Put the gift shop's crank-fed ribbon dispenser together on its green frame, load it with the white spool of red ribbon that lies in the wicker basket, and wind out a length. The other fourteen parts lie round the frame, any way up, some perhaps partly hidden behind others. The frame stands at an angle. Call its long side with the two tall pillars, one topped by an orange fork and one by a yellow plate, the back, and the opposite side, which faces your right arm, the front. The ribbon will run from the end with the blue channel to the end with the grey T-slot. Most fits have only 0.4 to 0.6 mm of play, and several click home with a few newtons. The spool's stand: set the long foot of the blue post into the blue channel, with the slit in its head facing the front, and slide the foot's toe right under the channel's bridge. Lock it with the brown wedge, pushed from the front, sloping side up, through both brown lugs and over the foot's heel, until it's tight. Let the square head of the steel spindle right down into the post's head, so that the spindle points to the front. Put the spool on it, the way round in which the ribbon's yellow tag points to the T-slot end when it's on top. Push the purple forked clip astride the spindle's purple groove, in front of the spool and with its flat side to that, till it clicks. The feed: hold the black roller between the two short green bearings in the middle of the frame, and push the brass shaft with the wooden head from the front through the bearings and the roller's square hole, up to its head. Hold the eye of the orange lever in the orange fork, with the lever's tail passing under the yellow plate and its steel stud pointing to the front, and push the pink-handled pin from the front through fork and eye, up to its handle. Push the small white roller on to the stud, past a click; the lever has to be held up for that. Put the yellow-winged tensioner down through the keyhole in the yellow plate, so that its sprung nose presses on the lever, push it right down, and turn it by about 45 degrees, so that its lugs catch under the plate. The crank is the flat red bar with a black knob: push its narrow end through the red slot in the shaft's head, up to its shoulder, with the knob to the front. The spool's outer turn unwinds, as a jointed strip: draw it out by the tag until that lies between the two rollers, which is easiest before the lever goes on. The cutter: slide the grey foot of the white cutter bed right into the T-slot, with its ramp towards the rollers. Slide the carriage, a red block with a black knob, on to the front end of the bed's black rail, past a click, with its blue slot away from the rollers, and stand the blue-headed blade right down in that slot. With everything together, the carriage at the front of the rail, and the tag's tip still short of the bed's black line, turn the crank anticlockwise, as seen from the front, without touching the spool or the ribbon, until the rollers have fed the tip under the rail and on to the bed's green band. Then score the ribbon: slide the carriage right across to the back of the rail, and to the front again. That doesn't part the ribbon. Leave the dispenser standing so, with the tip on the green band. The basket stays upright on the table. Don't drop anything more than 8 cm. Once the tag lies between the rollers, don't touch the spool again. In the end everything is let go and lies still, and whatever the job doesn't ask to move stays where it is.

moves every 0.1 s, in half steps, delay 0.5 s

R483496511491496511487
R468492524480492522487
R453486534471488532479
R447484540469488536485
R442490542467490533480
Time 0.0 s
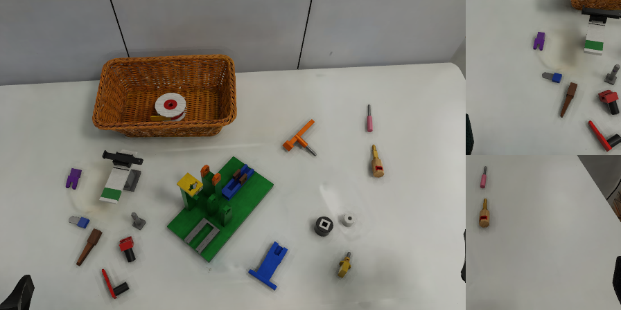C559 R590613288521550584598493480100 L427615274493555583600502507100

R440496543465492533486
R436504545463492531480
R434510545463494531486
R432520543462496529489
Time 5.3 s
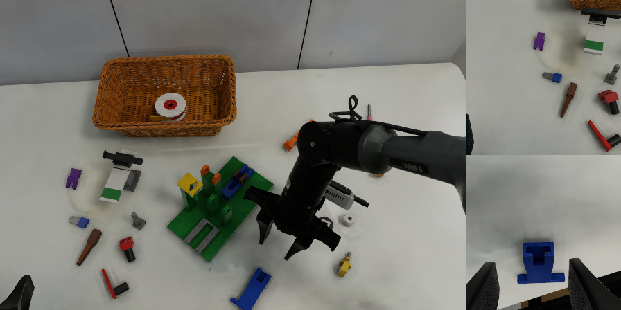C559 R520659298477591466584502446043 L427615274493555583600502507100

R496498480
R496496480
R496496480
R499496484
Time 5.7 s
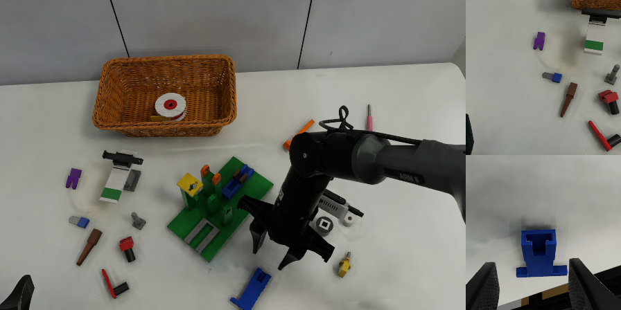C559 R517660294477591466584501446043 L427615274493555583600502507100

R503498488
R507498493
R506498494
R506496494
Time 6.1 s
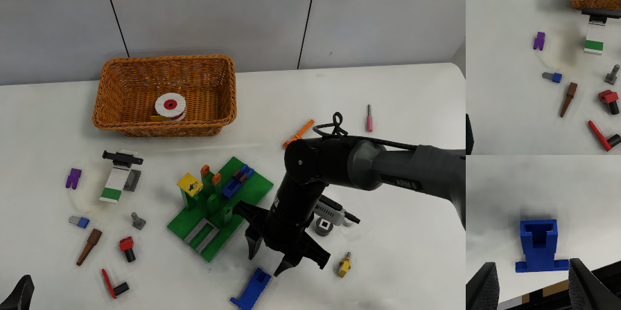C559 R515660292477591466584501445043 L427615274493555583600502507100

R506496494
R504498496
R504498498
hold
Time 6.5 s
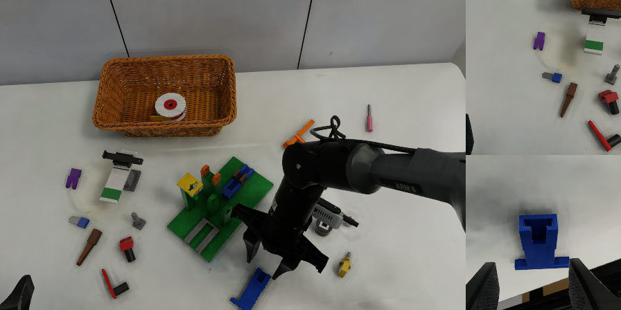C559 R515660291477591466584501445043 L427615274493555583600502507100

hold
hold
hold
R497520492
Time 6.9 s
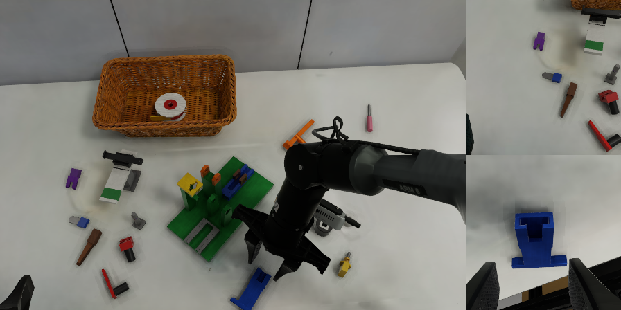C559 R515660290477591466584501445043 L427615274493555583600502507100

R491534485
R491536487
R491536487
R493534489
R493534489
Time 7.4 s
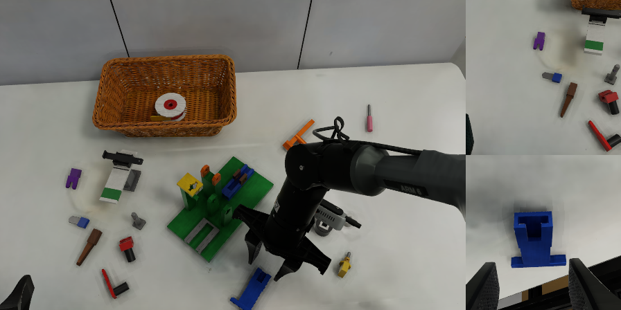C559 R516660290476591466583501445043 L427615274493555583600502507100

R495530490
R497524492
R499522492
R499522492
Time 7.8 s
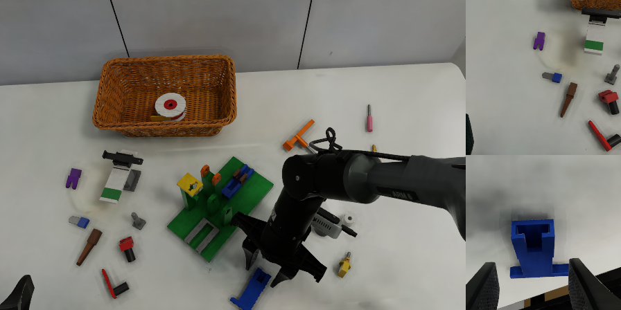C559 R514664288476591467583502444043 L427615274493555583600502507100

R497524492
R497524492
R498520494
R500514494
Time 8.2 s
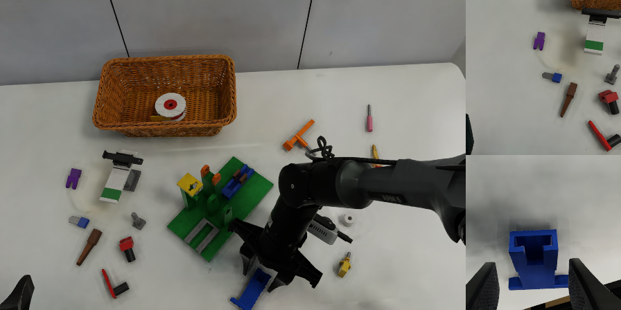C559 R513667287476591467583502444043 L427615274493555583600502507100

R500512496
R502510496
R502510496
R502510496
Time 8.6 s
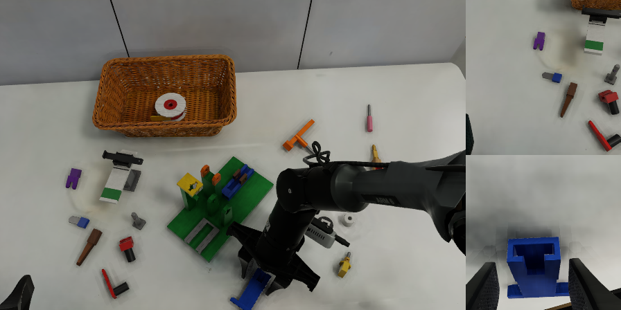C559 R513669286475591467583502444043 L427615274493555583600502507100

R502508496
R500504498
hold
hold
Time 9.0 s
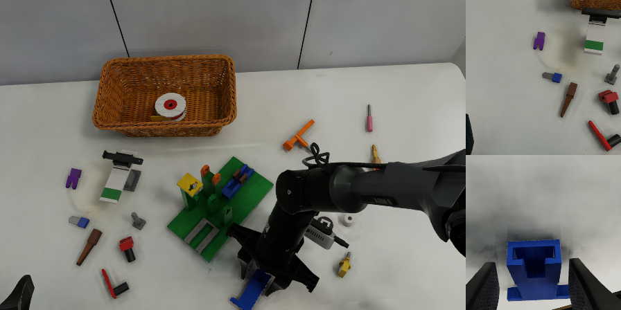C559 R513670286476591467583502444043 L427615274493555583600502507100

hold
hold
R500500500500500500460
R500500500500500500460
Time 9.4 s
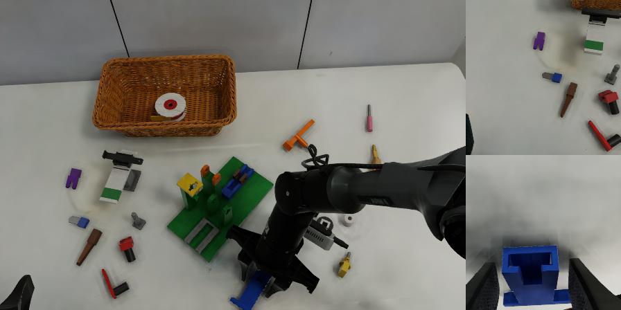C559 R513671286476591466583501445043 L427615274493555583600502507100

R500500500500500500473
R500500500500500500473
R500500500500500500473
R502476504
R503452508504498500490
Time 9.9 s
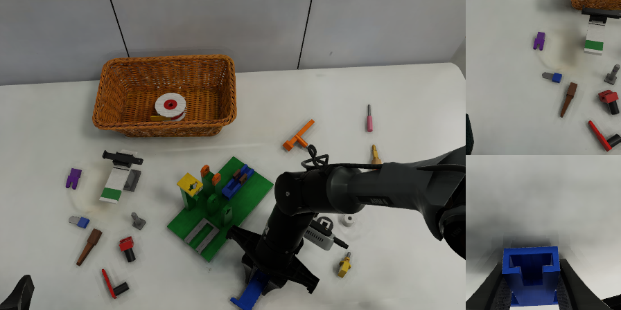C559 R513671286476591466583501445028 L427615274493555583600502507100

R506446531518490503490
R508448555532482507490
R508456571541476509490
R508460581545474510490
R505460589547474510490
R503458591549474510490
R503454591549474510490
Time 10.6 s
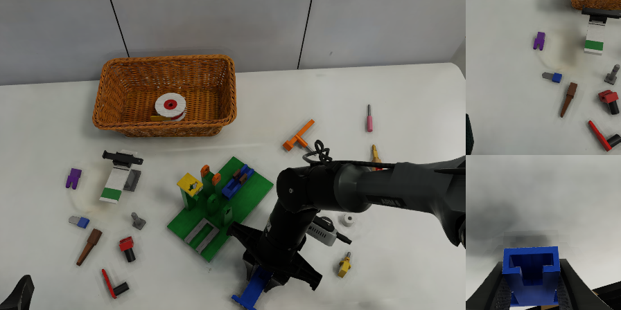C559 R513666287477592469585503447028 L427615274493555583600502507100

R501450590552472508490
R501446590552472508490
R501442588552472506490
R499438586552474506490
